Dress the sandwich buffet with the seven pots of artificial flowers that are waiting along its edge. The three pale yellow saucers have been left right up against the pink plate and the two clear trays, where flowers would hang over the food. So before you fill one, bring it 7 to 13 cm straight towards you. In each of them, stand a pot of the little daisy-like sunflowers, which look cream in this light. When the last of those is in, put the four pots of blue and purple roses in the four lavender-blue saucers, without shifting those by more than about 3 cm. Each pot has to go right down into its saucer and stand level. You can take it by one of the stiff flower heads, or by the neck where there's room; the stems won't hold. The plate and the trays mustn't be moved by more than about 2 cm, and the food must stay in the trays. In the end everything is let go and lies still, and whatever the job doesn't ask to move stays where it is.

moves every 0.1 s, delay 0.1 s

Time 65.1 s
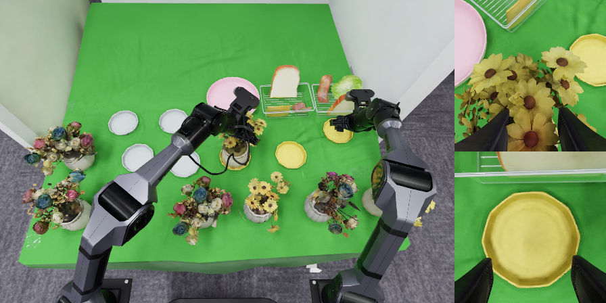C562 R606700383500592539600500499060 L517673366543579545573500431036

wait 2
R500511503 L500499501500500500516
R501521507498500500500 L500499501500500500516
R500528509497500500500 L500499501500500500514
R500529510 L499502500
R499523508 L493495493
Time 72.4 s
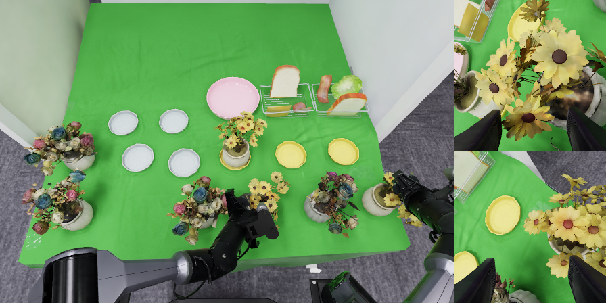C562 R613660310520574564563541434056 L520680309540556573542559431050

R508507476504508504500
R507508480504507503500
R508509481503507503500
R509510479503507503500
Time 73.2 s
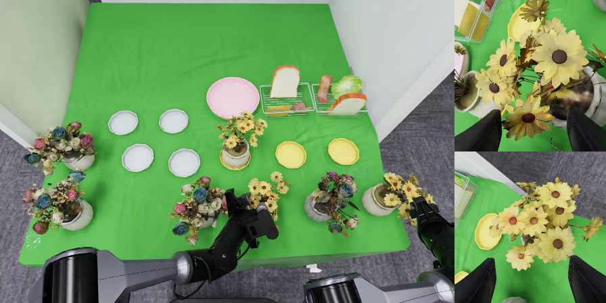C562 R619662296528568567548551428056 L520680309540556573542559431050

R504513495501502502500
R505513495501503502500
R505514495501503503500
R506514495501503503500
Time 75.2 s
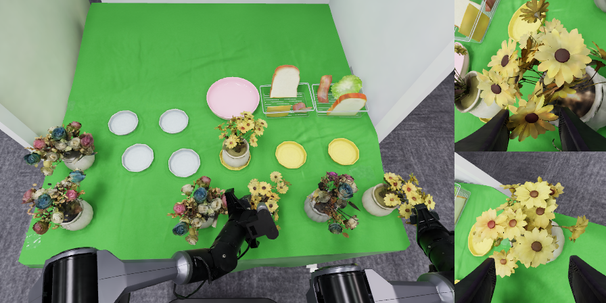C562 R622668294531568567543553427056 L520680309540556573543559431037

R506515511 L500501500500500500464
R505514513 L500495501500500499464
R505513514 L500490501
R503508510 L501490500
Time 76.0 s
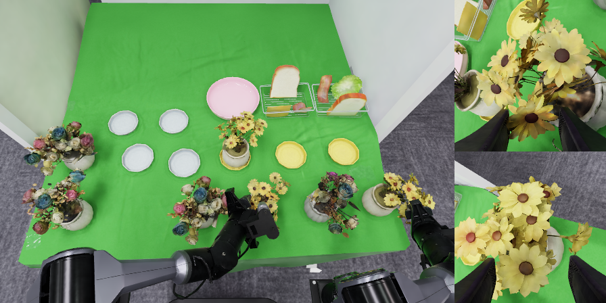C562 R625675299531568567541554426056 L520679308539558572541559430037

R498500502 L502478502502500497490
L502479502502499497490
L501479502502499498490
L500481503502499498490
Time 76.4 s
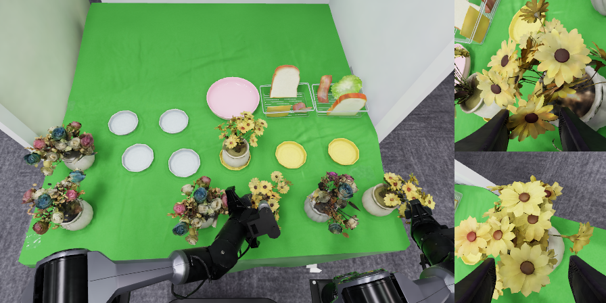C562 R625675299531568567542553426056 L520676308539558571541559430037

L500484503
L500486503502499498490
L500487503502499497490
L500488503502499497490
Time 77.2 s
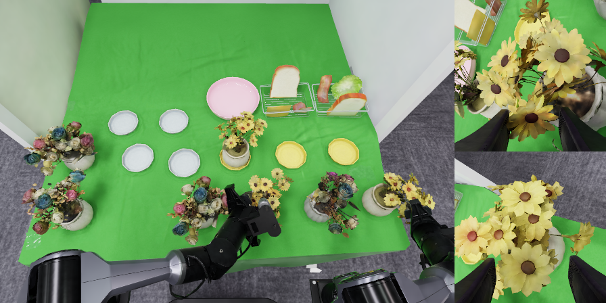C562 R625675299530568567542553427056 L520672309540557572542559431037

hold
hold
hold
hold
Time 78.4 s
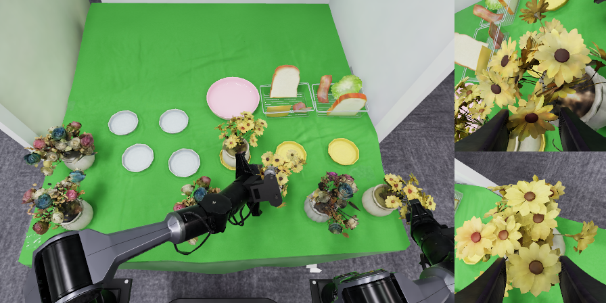C562 R625675299530568567542554427040 L527666326554555564527560425037

R501489500 L527503529498506498490
R501483500 L528501529499504498490
R501476500 L528500530499504498490
R501470502 L527499531500503498490
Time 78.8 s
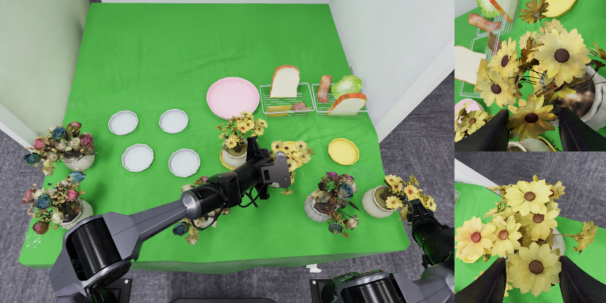C562 R625674298530570565541552426040 L535667337556556561523560423037

R501474503503500498490 L526499532499504498490
R501481503503501498490 L525498533499504497490
R501487502502501498490 L524497533500506497490
R502488502 L523496532500507497490
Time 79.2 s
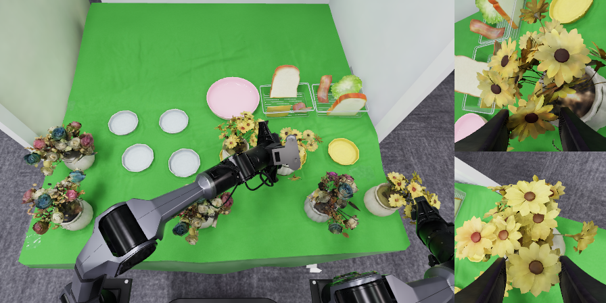C562 R625670299529570566542552426040 L542668348557557559520559422037

R502488502 L520497528501508497490
R503488502503501498490 L518497524501507496490
R502490502 L515500519501506496490
R501494502 L514501516501505496490
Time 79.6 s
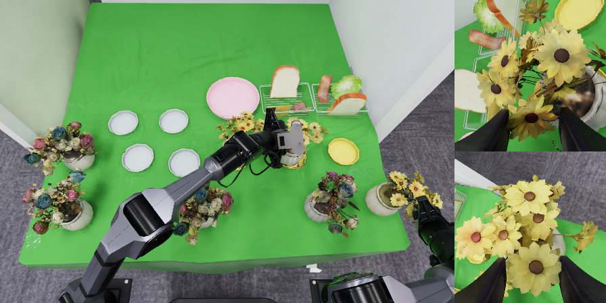C562 R625669299530569566542552426040 L547669357561558554515559420037

R500496501 L511504511501504497490
R501497501 L509506508501503496490
L507507505501501496490
L506507503501501496490
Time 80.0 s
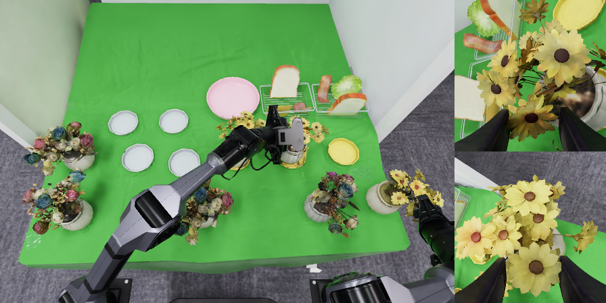C562 R625667299530568567543553427040 L549672360563559551511558419037

L506506503502500495490
L506505503502500495490
L505504504502500495490
L505503504502500495490
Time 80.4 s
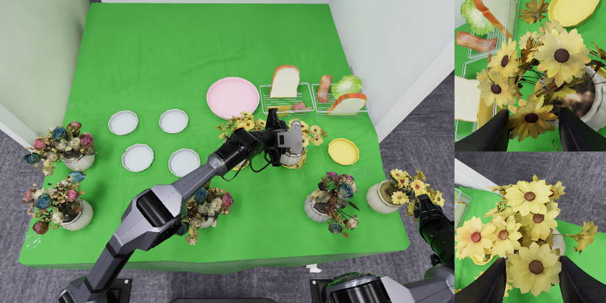C562 R625667299531568567542553427040 L549676360563559550510558419037

L505503504502499495490
L505504503502499495490
L504503503501499496490
L504501503501499496490
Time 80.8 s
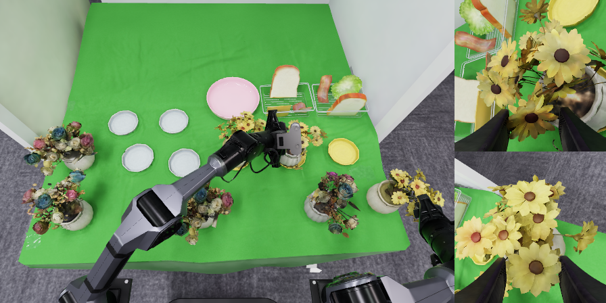C562 R625667299531568567542553427040 L549678360564558550510558420037

L504499503501499496490
L504497503502499496490
L504497503502499496490
L504497503501499496490
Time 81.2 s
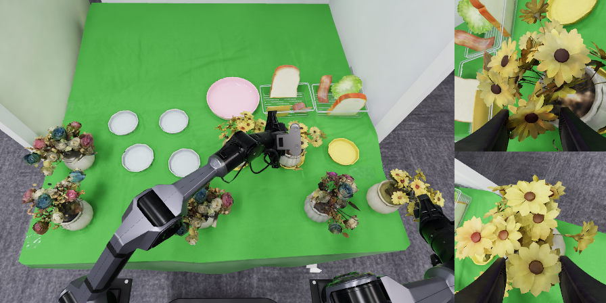C562 R625667299531568567542553427040 L549678360564558551510558420037

L503497503501499496490
L502498501500500497490
L502498500
hold
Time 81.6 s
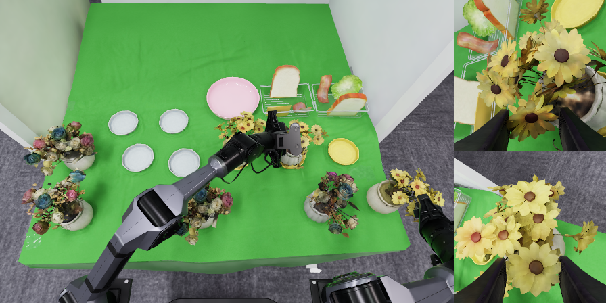C562 R625667299531568567542553427040 L550678361565556551513559420037

hold
hold
hold
R498497508500498500490 L500499501501500500516
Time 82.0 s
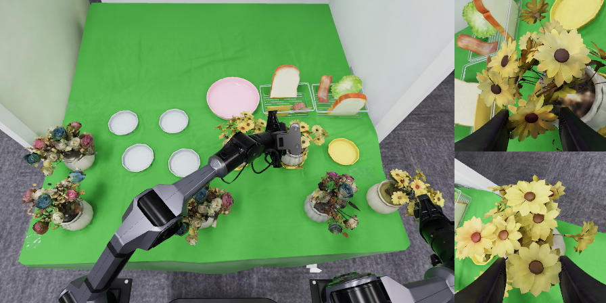C562 R625667299531568567542553427040 L550678361566556551513559420037

R496492517 L500499501500500500516
R493493526500496500490 L500499500500500500514
R493498529499496499490 L499502499
R495502530498496499490 L491498492
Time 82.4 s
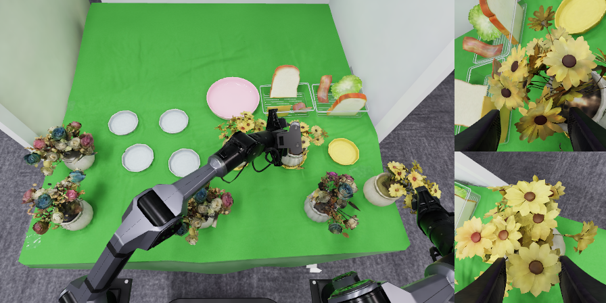C562 R623665305528567569544555429040 L551676362566554552514560421052

R496503530498496498490 L483491485
R497502530498495498490 L477484481498500501500
R497501530499495498490 L475481480498499501500
R497500531499495498490 L472488478496499501500
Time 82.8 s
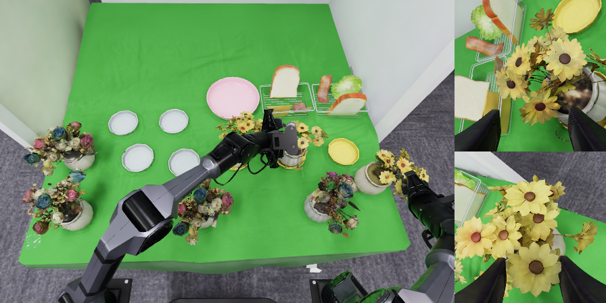C562 R620666315523568570548554431040 L546671357566554552514559420052

R497500531499495497490 L469496476494498501500
R497499531499494497490 L467504475492498500500
R496499531499494497490 L467507475491498500500
R496498531499494497490 L467508475491498500500
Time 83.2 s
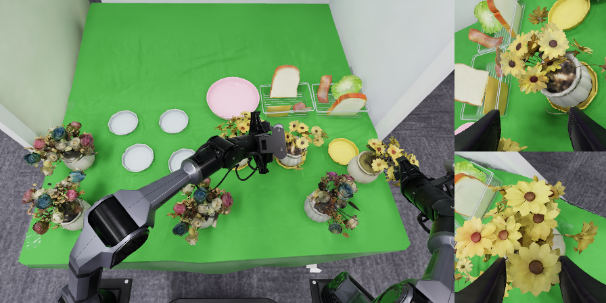C562 R618666325518569571552554434040 L536666350566556550517554418052

R496497532499494496490 L467507474491498500500
R496496532499495496490 L466507474491498500500
R496495532500495496490 L466507474490498499500
R497496529500495496490 L467507474490497499500
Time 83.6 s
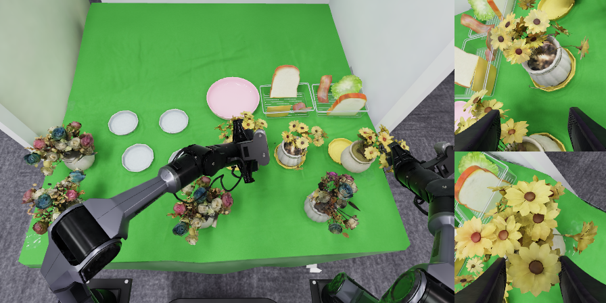C562 R615665335513569571556554437040 L525665342565559548520547414052

R497496527500495496490 L467507473489497499500
R498497524500496496490 L467507472488497500500
R499498522500497497490 L467508471487498500500
R500500518501497497490 L467508470486498500505
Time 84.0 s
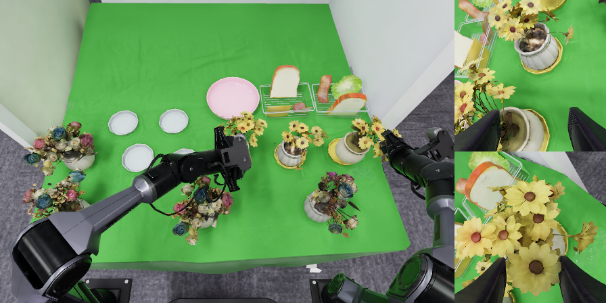C562 R613665344509570571560553440040 L514663336565561546526538412052

R500502516501498496490 L467509469486498499505
R500504511501498496490 L467508469486499499500
R501506509501498496490 L467508469486499499500
R502506506501499496490 L468508469486499500500
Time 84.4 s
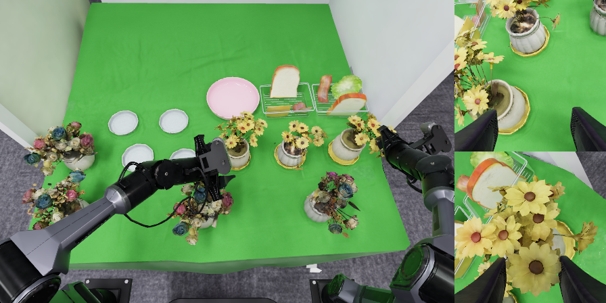C562 R612667347507570571560553441040 L503662328565564541532527409056

R502508504501499496490 L468508468486499500500
R502509503501500496490 L467509468486499500500
R501511501500499496490 L468509469486499499500
R501509501500499497490 L478509476489500500500
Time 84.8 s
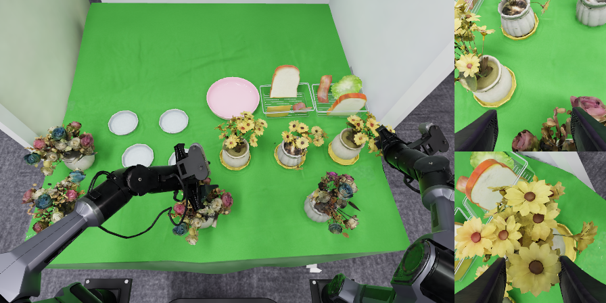C562 R613669349508570571561553441040 L492660321565566537535517408056

R501508500500499497490 L481509478490500500500
R501508500500499497490 L482510480491500500500
R501508500500500497490 L482510479491501500500
R501507500500500497490 L486510482492501500500
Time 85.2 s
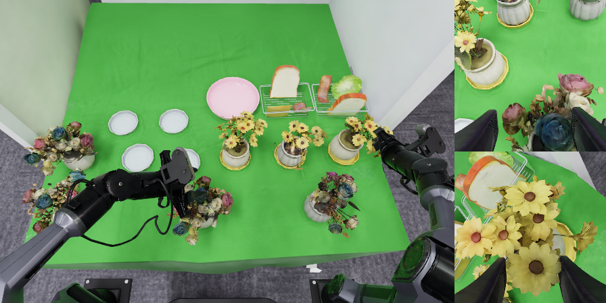C562 R613671349507569572561554442040 L485660316565567535538510408056

R501506500499500497490 L490512483493502500500
R500506500499499497490 L493514485493502500500
R500506499499499497490 L494515486493502501500
R501506499499499497490 L494515486493502501500
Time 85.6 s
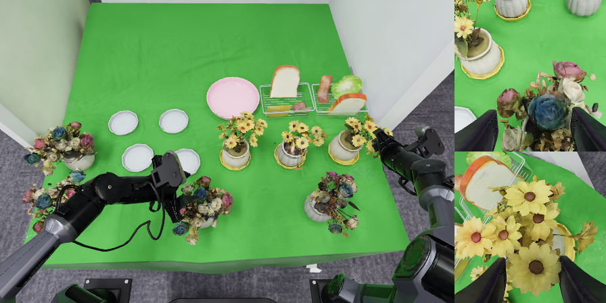C562 R613672349508569572561554442040 L481661314566568533540506408056

R501506499499499497490 L494514487494502501500
R501506500499499497490 L495514486494502500500
R500506499500499497490 L496513487494502500500
R500505499500499497490 L498511488495502500500
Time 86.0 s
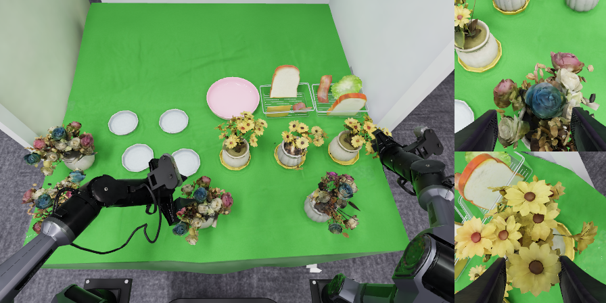C562 R613673349508569572561554442040 L479663312565569532541504409056

R500504499499499497490 L499510490495502501500
R500503499499499497490 L500509491496503501500
R500503499499500497490 L501509491495503501500
R500503499499499497490 L501509491496503501500
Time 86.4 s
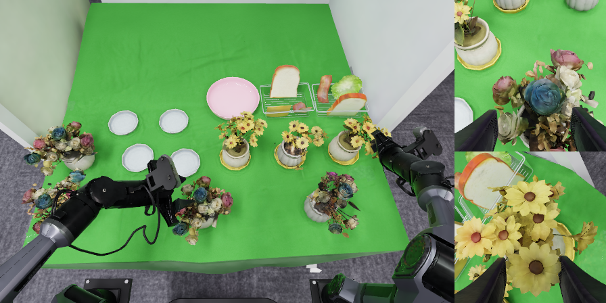C562 R613673349508569572561554442040 L478663312565568532541503409056

R501503499 L501508492496503501500
L500508493496502501500
L500506495497502501500
L500505497
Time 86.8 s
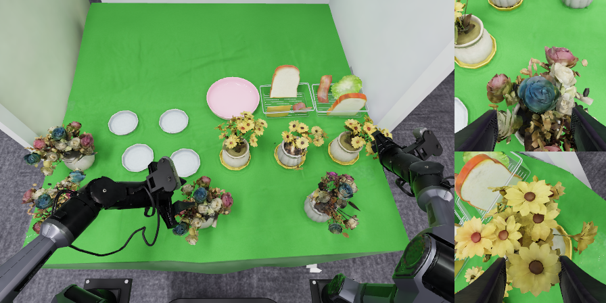C562 R613674349509569572562553442040 L478664310566569529539502408056

L500503499
hold
hold
hold
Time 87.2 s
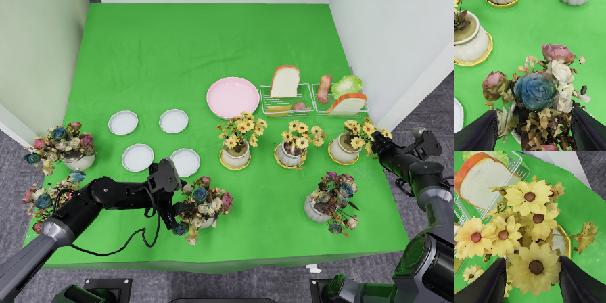C562 R613674349509569572563552442040 L478665310566570528539500408056

hold
R500500500500501500516 L505506502
R500499500500501500516 L511512503
R500499500500501500514 L515516505
L516515507
R498490491 L515514508
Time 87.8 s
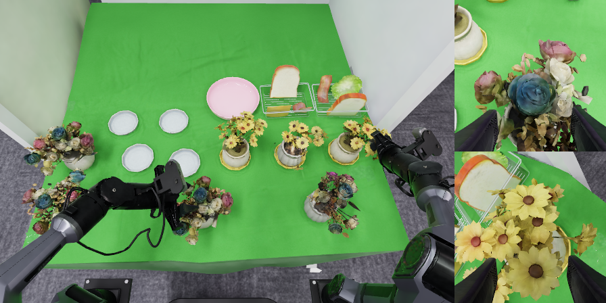C562 R613674349510569572562552441054 L481669310565571526538499407056

R497481482 L515514508
R493475476500497500500 L510509506
R490477472498496500500 L506503504
R483487469497491497500 L502501502
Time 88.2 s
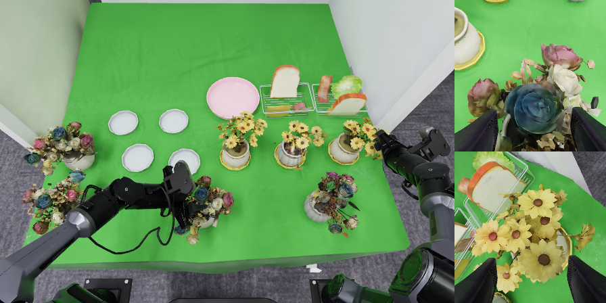C562 R612666345510567573564552444054 L485673312566570527538499408056

R477496467496487494500 L501502501
R473504467495484490500 L501502501
R471507468495483488500
R471507469495483486505
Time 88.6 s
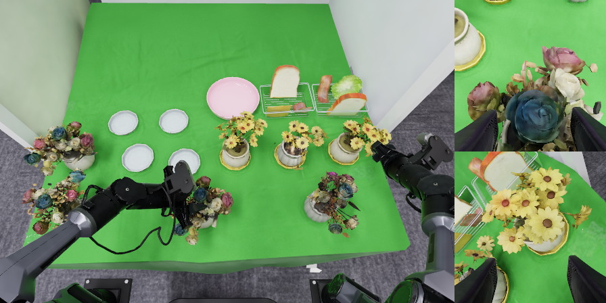C562 R606663336507568573575545451054 L485673312566570527538500408056

R470506469495483485505
R470505469495483484505
R470505469495484484500
R471505468495484484500
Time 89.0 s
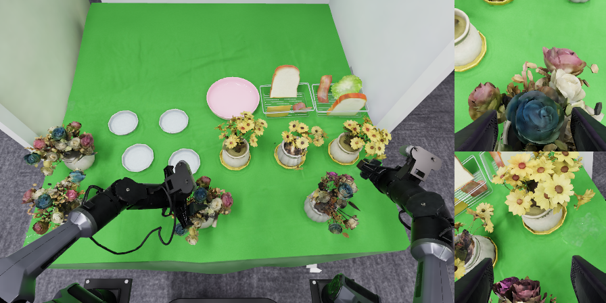C562 R597662326507569572589529464060 L485673312566570528539500408056

R473506468496484486500
R481506476496489491500
R483506479496490493500
R484506481496490494500
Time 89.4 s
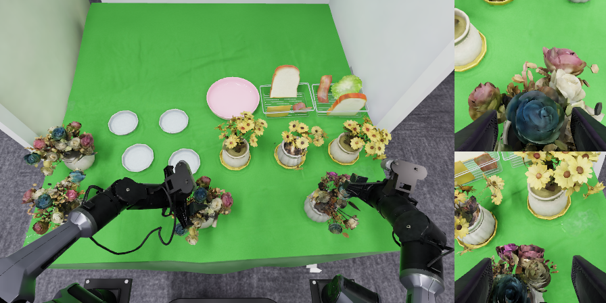C562 R590662318506569572596514478061 L485673312566570528539500408056

R484507480496490494500
R486507483496491495500
R489510487496492496500
R491512491496493496500
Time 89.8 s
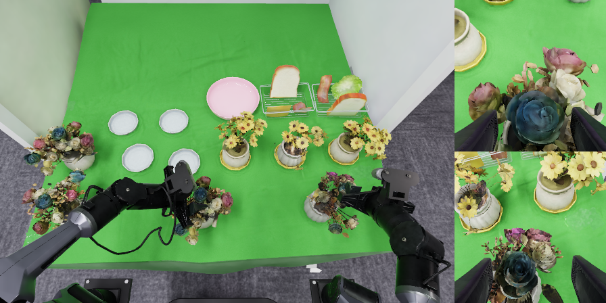C562 R586662313505570572599507486061 L485673312566570528539500408056

R491513492496494497500
R491512493497495497500
R493511494498495497500
R494511495498496497500
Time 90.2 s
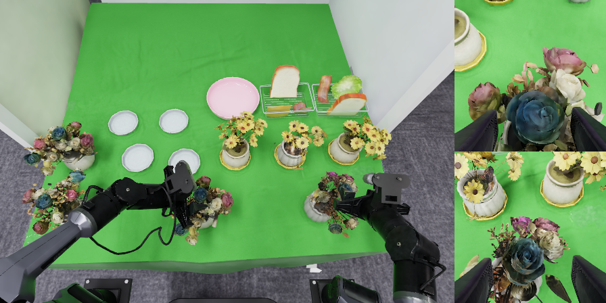C562 R583664311503571570600503493061 L485673312566570528539500408056

R496509496499497498500
R498506498
R499504498
R500503499
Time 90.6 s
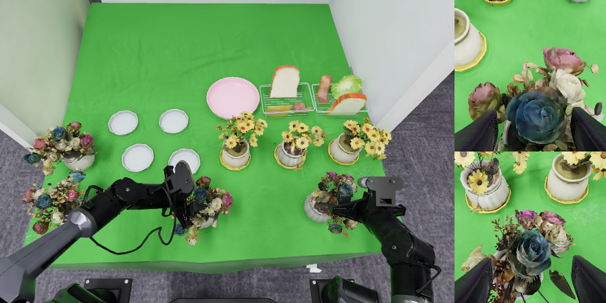C562 R581666310502572570600501497061 L485673312566570528539500408056

R500503499
R500503499
R500503499
hold
hold
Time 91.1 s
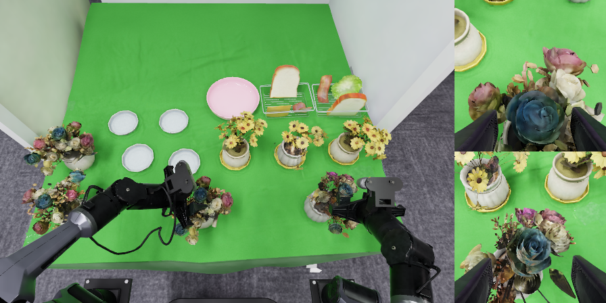C562 R581667310502572569600500497061 L485673312566570528539500408056

hold
hold
R501506506 L500500500500500500460
R502512511 L500500500500500500460
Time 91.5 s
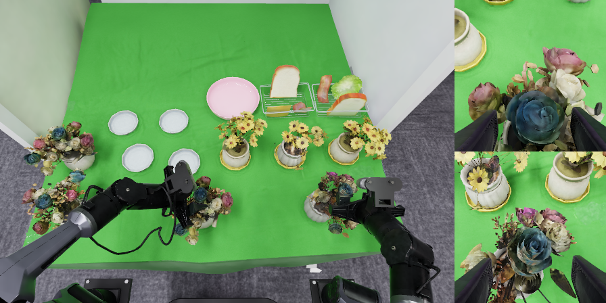C562 R581667310502572570600500497061 L485673312566570528539500408049

R502515514 L500500501500500500460
R500517515 L499500501500500500460
R499518515 L500495501500500500460
R499517515 L500490502501500500460
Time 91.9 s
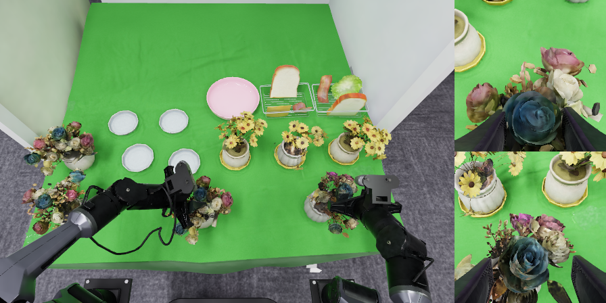C562 R583670314503570571600500496061 L486674312566570527538500408042

R499513511 L500490502
R499508506 L501485502
R498504502 L501482502
R497504501 L502479502
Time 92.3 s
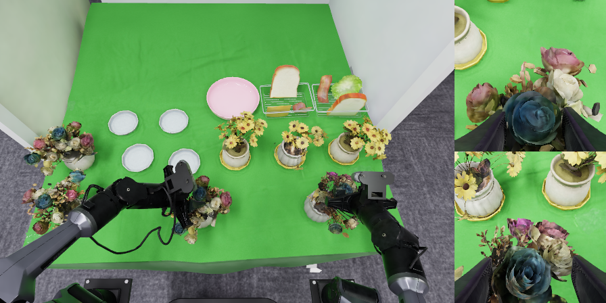C562 R583673317503570571600500496061 L485673312564572527539501408042

R498504500 L502477502502500497490
R498504500 L503474503502499497490
R498503500 L504473504502499496490
R499502500 L504472505503499496490
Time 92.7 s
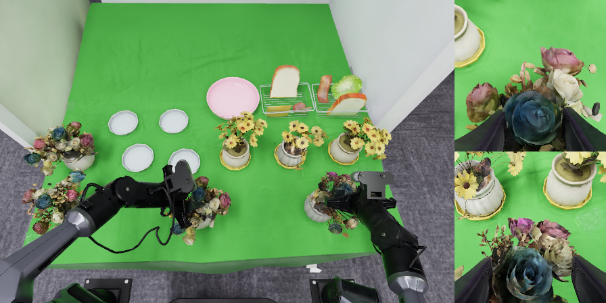C562 R583674317503571571600500496061 L484672311563573526538500407042

L504475504503499496490
L504478504503499496490
L503480504503499496490
L503481504503499497490
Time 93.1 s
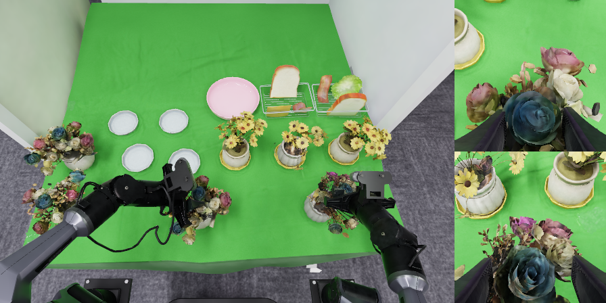C562 R582674317502571570600500497061 L485670311564573525537499407042

L504481504503499497490
L504481504503499496490
L503484504502499497490
L502490502
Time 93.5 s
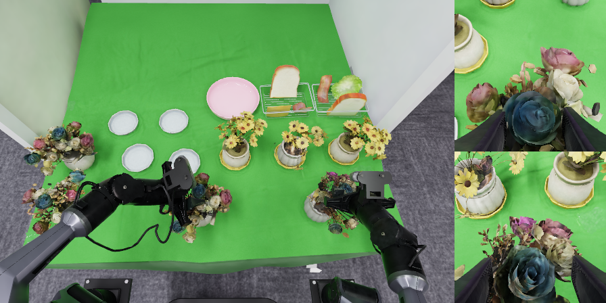C562 R582674317502571570600500497061 L485667312565571527538501407042

L501495500
hold
hold
hold
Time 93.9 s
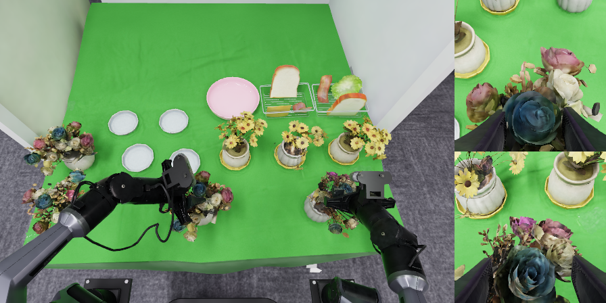C562 R582674317502571570600500497061 L486665312566570527538500408042

hold
R499500500500501500460 L495497513500495500490
R499500500499501500460 L491492525500491500490
R500500500500501500460 L487493536500487500490
R501499500500501500460 L484498541500485500490
